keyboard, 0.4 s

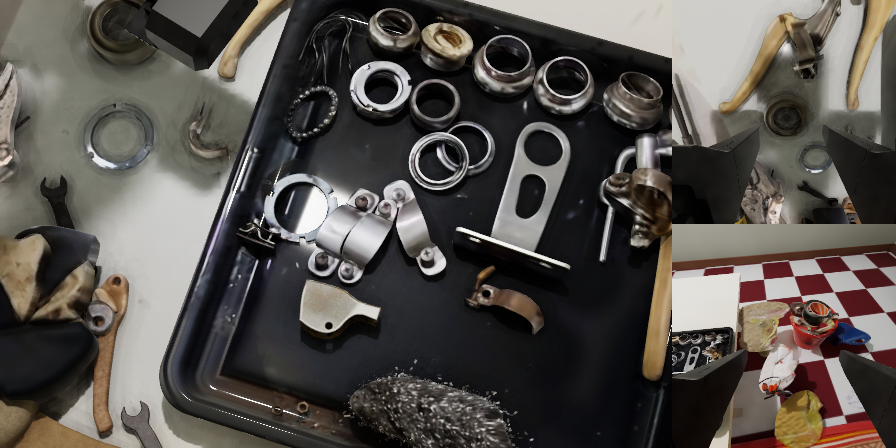R 365 474 47, 33 62 71, 90 0 -43, 85. L -139 719 381, -1 100 -1, 84 0 -55, 56. Camera 749, 0 95 31, 100 0 0

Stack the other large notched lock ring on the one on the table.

L> d57 r16 s62 e35 j1
